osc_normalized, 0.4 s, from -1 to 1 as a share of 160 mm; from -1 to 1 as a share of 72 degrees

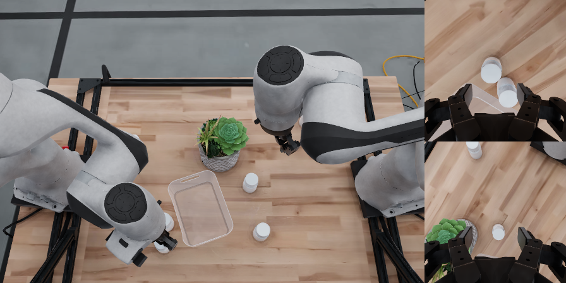R 41 -120 283, 9 -14 -99, -84 -54 0, 60. L -166 169 137, 1 -2 -100, 58 81 -1, 59. Camera -318 24 1052, 41 1 -91, 1 -100 -1

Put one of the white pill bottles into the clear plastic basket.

[0.035, 0.012, -0.019, -0.015, -0.005, -0.066, -0.41, -0.003, -0.003, -0.012, 0.003, 0.000, 0.001, -0.41]
